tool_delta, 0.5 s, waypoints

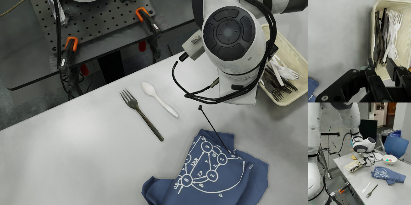R 229 670 319, 38 89 26, 73 -46 51, 27. Camera 808, 0 94 34, 100 0 0

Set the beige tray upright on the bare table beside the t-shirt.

R504498498500501499501
